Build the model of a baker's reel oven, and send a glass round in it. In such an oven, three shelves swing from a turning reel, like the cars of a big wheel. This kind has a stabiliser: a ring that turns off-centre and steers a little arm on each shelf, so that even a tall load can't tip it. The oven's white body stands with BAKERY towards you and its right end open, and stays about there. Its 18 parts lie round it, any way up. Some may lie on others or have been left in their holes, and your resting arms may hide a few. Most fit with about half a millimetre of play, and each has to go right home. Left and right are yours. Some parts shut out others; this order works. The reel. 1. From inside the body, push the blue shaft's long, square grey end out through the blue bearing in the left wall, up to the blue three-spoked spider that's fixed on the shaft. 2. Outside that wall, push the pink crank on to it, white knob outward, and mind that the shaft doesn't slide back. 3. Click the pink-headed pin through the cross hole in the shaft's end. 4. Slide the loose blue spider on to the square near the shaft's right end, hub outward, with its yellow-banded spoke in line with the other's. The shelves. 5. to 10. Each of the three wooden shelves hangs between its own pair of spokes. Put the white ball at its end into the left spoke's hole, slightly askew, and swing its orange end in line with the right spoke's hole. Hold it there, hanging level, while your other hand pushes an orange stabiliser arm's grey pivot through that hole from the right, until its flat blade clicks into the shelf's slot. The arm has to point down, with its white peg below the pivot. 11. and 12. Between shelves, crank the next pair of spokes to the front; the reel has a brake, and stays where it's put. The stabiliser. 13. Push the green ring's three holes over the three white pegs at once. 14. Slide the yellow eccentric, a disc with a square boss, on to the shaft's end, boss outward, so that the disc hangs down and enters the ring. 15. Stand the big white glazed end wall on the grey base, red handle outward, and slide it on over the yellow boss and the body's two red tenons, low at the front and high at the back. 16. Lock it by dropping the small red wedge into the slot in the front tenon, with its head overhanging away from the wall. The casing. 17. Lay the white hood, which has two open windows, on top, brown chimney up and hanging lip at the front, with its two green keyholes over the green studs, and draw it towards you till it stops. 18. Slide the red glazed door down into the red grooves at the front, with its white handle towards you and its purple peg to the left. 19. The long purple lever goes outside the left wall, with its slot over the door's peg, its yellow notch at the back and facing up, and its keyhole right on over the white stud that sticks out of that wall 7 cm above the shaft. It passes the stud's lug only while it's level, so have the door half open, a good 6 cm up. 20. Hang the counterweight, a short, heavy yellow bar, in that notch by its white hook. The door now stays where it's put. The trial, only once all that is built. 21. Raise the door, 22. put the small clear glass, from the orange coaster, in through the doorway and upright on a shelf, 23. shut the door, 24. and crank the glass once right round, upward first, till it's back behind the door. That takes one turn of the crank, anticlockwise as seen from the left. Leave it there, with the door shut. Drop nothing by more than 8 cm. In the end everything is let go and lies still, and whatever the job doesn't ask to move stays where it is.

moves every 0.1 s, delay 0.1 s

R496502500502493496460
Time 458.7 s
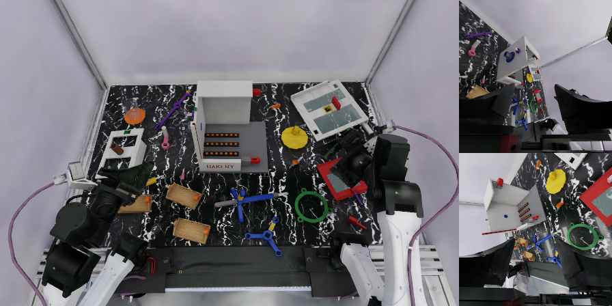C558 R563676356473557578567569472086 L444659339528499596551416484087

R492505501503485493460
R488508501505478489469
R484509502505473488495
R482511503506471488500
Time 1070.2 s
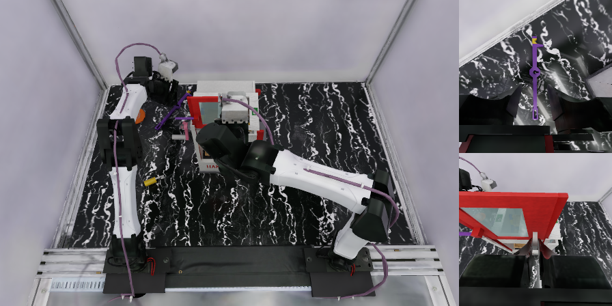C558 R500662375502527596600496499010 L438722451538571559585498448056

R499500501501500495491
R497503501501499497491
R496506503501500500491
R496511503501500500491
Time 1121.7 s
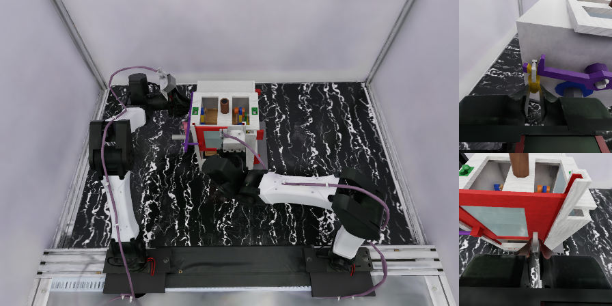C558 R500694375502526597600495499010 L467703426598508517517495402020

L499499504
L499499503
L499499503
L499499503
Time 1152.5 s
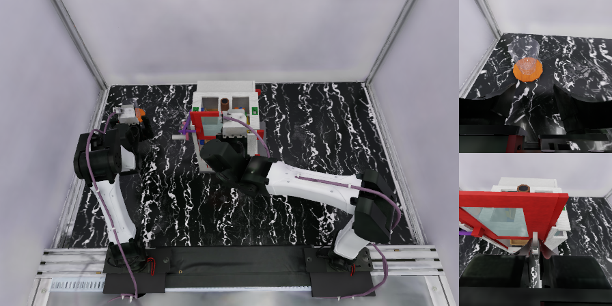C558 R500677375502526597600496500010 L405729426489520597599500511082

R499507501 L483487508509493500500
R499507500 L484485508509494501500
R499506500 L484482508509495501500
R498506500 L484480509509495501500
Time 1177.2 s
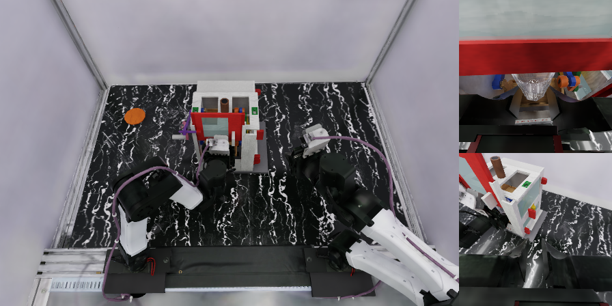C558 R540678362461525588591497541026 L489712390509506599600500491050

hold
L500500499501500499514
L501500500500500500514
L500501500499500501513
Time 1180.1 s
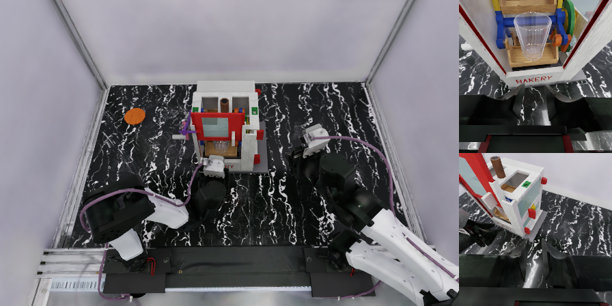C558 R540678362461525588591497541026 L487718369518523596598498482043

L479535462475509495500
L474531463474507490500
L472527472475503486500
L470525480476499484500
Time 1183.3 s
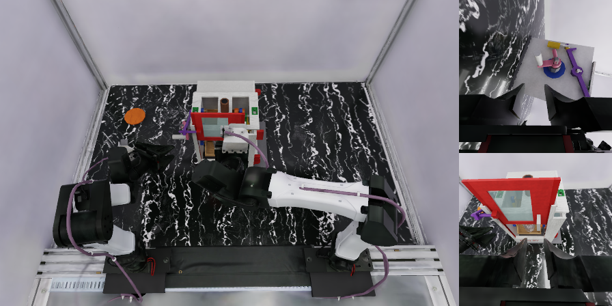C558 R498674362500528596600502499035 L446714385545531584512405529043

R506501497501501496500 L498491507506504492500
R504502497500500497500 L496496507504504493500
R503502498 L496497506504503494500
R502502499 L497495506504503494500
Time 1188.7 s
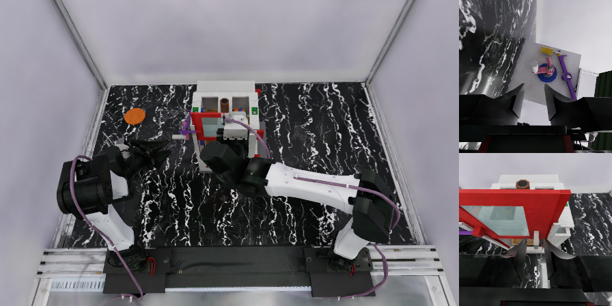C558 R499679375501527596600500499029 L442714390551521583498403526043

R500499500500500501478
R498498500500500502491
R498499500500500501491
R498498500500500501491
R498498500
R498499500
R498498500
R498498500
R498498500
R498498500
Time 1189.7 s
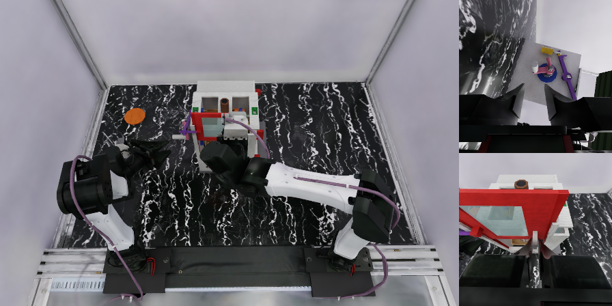C558 R500679375502527596600499498010 L442714390551521583498403526043

R499498500
R499498500
R498498500
R499498500
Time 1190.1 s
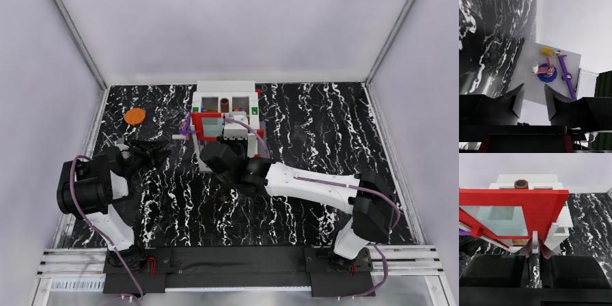C558 R500679375502527596600499498010 L442714390551521583498403526043

R499498500
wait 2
R500498501501500496491
R501498501501500491491
R497505501502500495491
R494513503502499499491
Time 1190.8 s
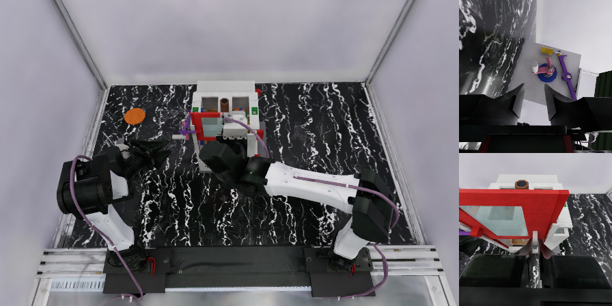C558 R500679375503527596600497498010 L442714390551521583498403526043

R494522503502499502491
R493531504503500503491
R493540503502499503491
R493550503
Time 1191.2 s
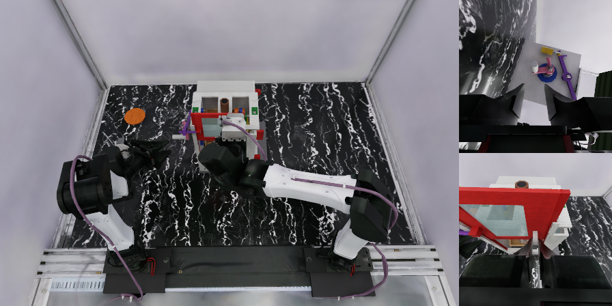C558 R500679375504523597600497496010 L442714390551521583498403526043

R493560503497497501490
R493570503494496499490
R494581502491495496490
R495578502490494495490
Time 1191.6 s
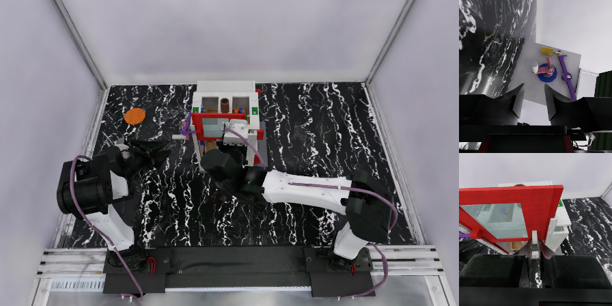C558 R500679375507515599600503492011 L442714390551521583498403526043

R495577502488493493490
R495577502487491491490
R495577502486491490490
R495577502485490490490
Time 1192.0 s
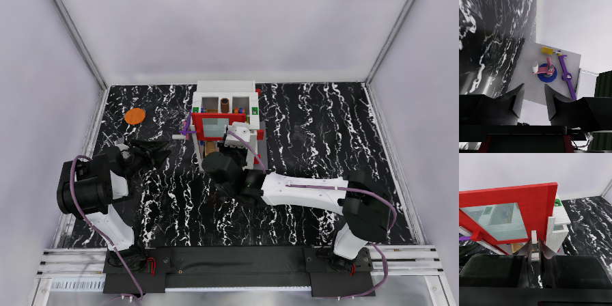C558 R500679375509512599599507490012 L442714390551521583498403526043

R494577502485490489490
R494577502485490489490
R494577502485490489490
R495577502485490489490
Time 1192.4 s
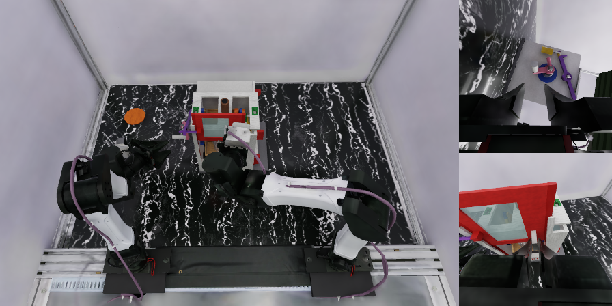C558 R500679375509512599599507490012 L442714390551521583498403526043

R494577502484490489490
R494577502484490489490
R494577502484490489490
R495577502484490489490
R500500500500500500490
hold
R499498501
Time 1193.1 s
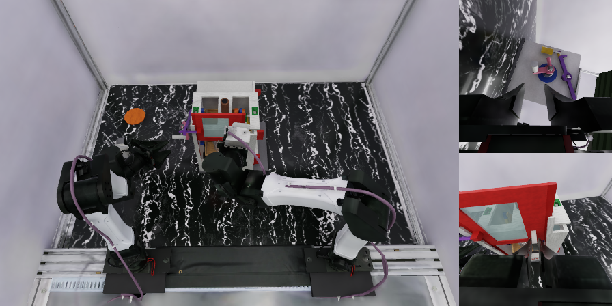C558 R500679375509511599599507490012 L442714390551521583498403526043

R498501501
R497501501
R498502502
R498502501
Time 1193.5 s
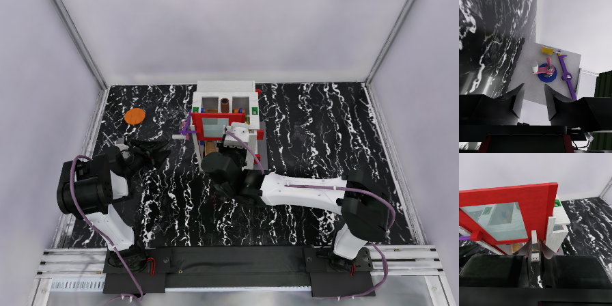C558 R500679375510512599599505490012 L442714390551521583498403526043

R498502501
R498509499495495495490
R499516497490492490490
R500515496488491488490
R500515496487490488490
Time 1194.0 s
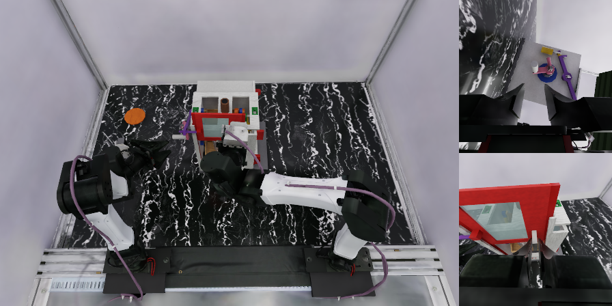C558 R500679375509513599600502491011 L442714390551521583498403526043

R501513496488490490490
R501512496489490491490
R501513496490491491490
R502515496491492490490
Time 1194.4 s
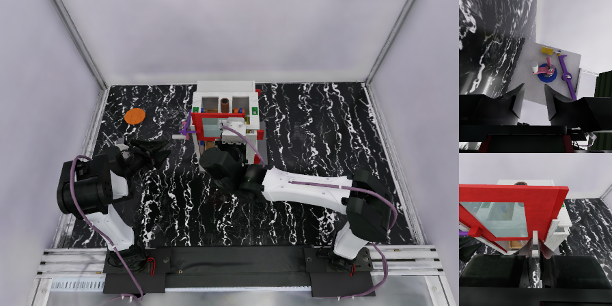C558 R500680375505519598600497495010 L442714390551521583498403526043

R502518496492493490490
R501521496493493490490
R499524496494494492490
R498528497495494494490
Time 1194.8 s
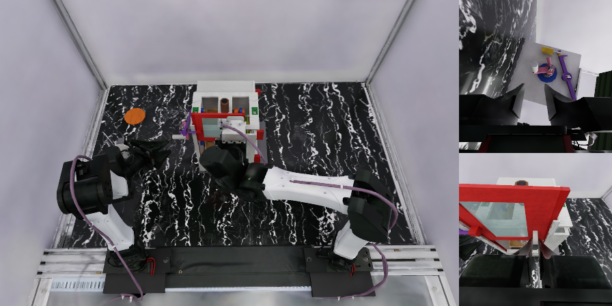C558 R500680375504521598600496496010 L442714390551521583498403526043

R498534497495494495490
R497541498496494496490
R497548497496494496490
R497551498496494496490
R498557497495495495490
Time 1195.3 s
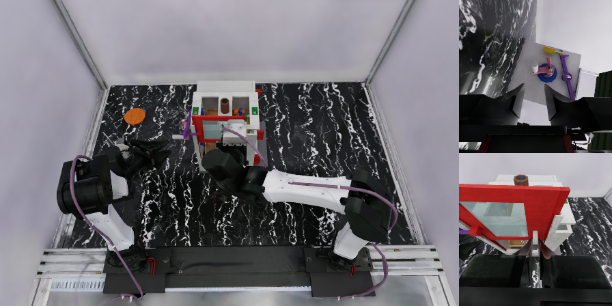C558 R500682375503519598600498497010 L442714390551521583498403526043

R499567497493495493490
R500577496491494491490
R500575496490494490490
R500573496489493489490
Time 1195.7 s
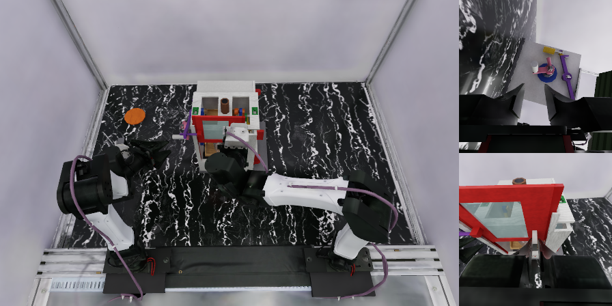C558 R500682375504514599600503495011 L442714390551521583498403526043

R500573496487493488490
R500573496487492487490
R500573496486492487490
R500573496486492487490
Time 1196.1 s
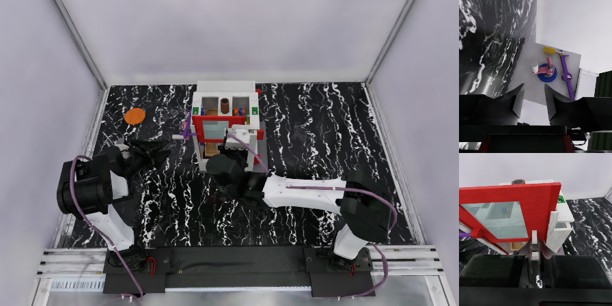C558 R500683375505512599600504495011 L442714390551521583498403526043

R500573496486492487490
R500573496486492487490
R500573496486492486490
R500573496486492487490
R500573496486492487490
R500573496486492486490
R500573496486492486490
R500500500500500500490
hold
R500503500
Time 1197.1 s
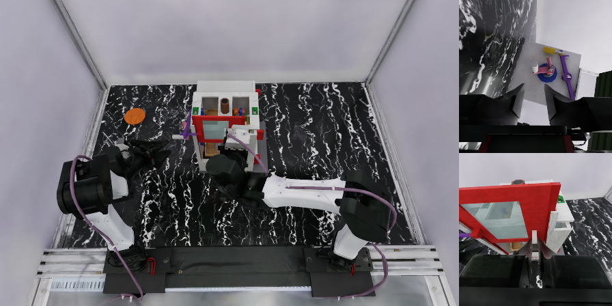C558 R500683375505512599600504494011 L442714390551521583498403526043

R499506501
R499506501
R499506501499499499514
R499506501499499499514
R499506501499499499513
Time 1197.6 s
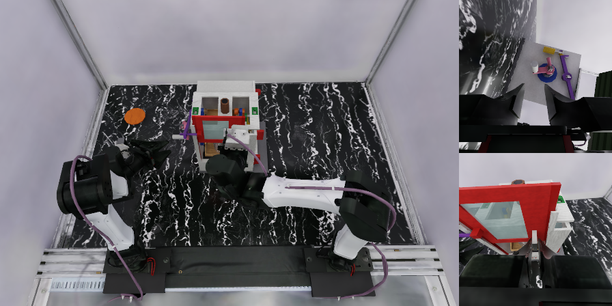C558 R499683375505512599600504495017 L442714390551521583498403526043

R503503500
R504499499
R504499499
R504499499
R504499499
R504499499
R504499499
R504499499
R504499499
R504499499
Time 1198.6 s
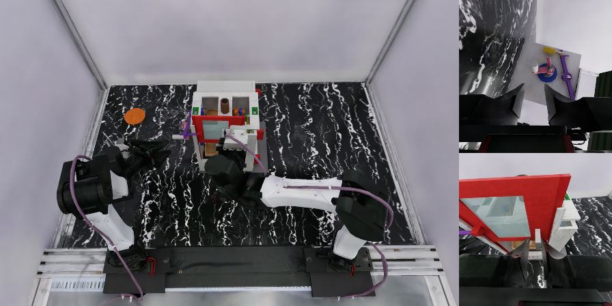C558 R498684375503513599600504496024 L442714390551521583498403526043

R504499499
R504499499
R503499499
R503500499
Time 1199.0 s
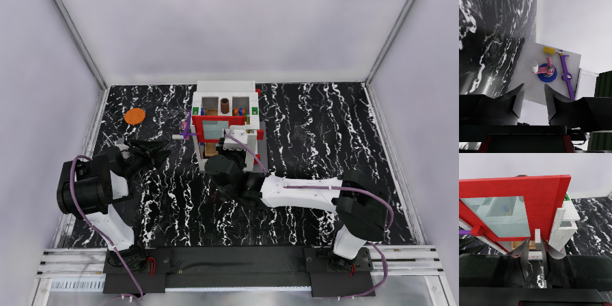C558 R499684375503513599600504496024 L442714390551521583498403526043

R503501499
R502502499
R501503499
hold
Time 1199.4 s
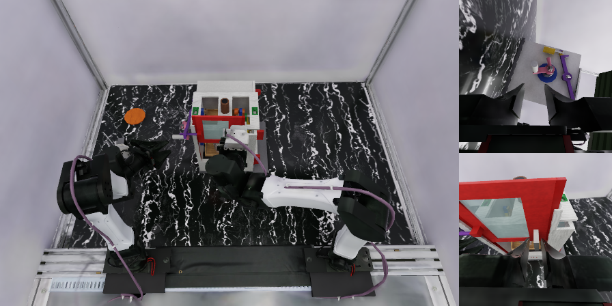C558 R499684375504513599600504495024 L442714390551521583498403526043

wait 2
R502498498498500496500
R504496496497500493500
R503489495496498493500
R499479496496497495500
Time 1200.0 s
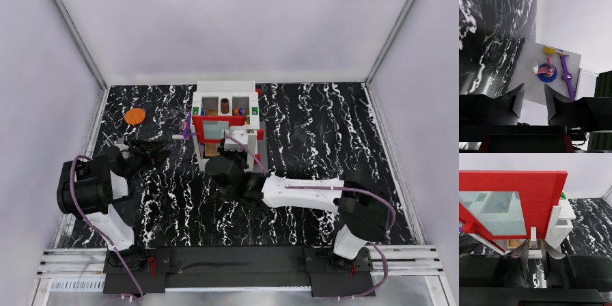C558 R501686375505515599600497495024 L442714390551521583498403526043

R492471497496495499476
R487467497496494500476
R481467498496495501485
R474465499497495502491
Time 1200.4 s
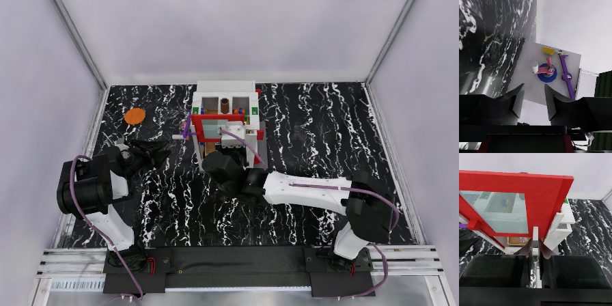C558 R500683374502520598600493499010 L442714390551521583498403526043

R461461500498494504490
R450458502500492507490
R450457502503491512489
R441456503504490517488
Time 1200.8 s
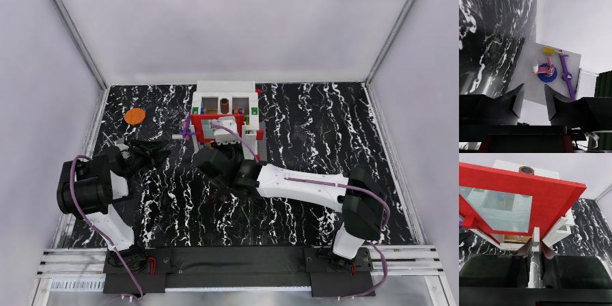C558 R499683374506528596598481499013 L442714390551521583498403526043

R439455506505490520487
R442455506505490521487
R440455508506490523490
R447455508506491523490
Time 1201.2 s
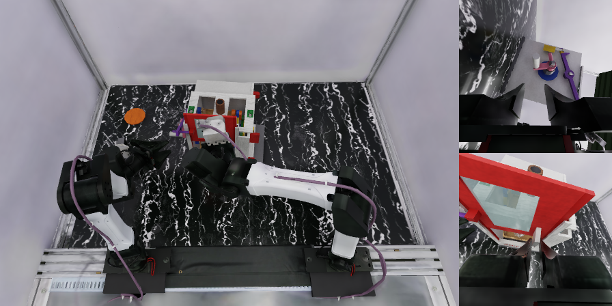C558 R494683373505530595597477502014 L442714390551521583498403526043

R445455509506491524490
R444456510506490524490
R445456511506490524490
R447456512506491524490
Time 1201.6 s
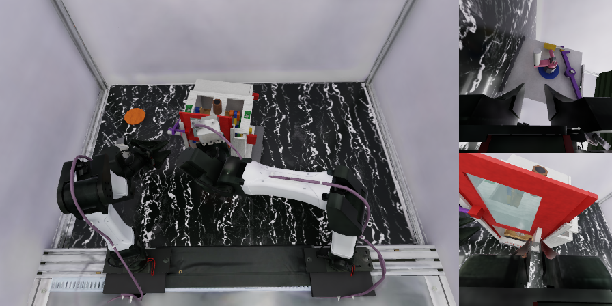C558 R490683373503531595597477504014 L442714390551521583498403526043

R447457512506491524490
R446457512505491524490
R446457512505491524490
R449458512506491524490
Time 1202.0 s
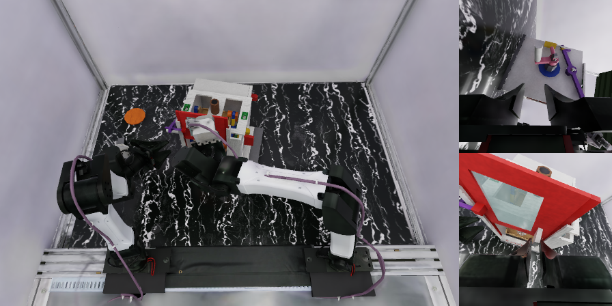C558 R487683373501532595597477506015 L442714390551521583498403526043

R453458511506492525490
R457458511507492525490
R457458511507493525490
R457458511507493525490
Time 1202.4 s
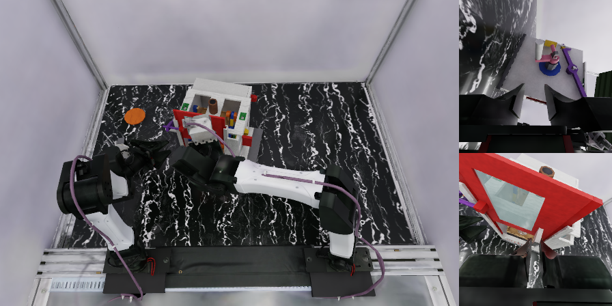C558 R485683373500533594597477508015 L442714390551521583498403526043

R457457511507493525490
R457457511507493525490
R457458511507493525490
R457457511507493525490
R457457511507493525490
R457458511507493525490
R457457511507493525490
R457458511507493525490
R457458511507493525490
R500500500500500500490
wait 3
R498499500500500500522
R498499500500499500522
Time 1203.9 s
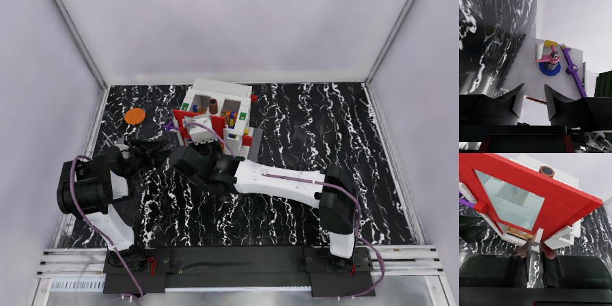C558 R485683373501533594597477507015 L442714390551521583498403526043

R498499500500500500520
hold
R498499500
R498499501
